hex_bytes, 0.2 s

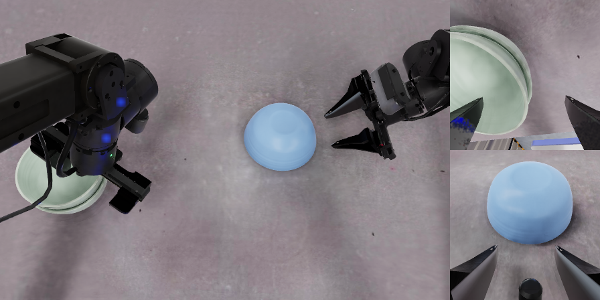R 197 570 361, -79 62 -5, -5 2 100, 61. L -205 524 228, -31 95 -8, 83 23 -50, 88. Camera 604, 0 87 49, 100 0 0

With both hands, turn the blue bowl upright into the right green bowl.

8008008008008008005377ED7D36BF7FD82A814000
